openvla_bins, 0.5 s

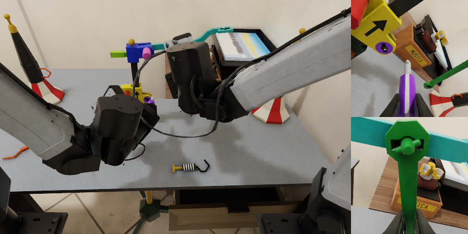R 33 -127 560, 0 -51 86, 95 -27 -16, 11. L -65 -20 542, 28 -45 85, 57 -63 -52, 14. Camera 465, 3 -75 -66

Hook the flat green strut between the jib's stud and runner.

112 132 127 121 93 167 0 129 125 142 135 131 117 0
